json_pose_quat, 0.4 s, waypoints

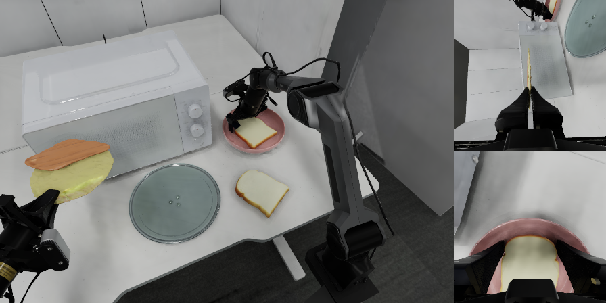R 523 -317 20, 26 10 -96, 32 -95 -2, 99. L 276 208 249, 84 -53 -14, -11 8 -99, 3. Camera -112 21 727, 58 -26 -77, -40 -92 0
{"right": {"position": [0.523, -0.317, 0.020], "rotation": [0.031, -0.977, -0.158, -0.139], "gripper": 0.099}, "left": {"position": [0.276, 0.208, 0.249], "rotation": [0.319, -0.361, 0.662, -0.574], "gripper": 0.003}}

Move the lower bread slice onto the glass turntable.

{"right": {"position": [0.523, -0.318, 0.020], "rotation": [0.031, -0.978, -0.155, -0.137], "gripper": 0.088}, "left": {"rotation": [0.318, -0.359, 0.665, -0.573], "gripper": 0.000}}
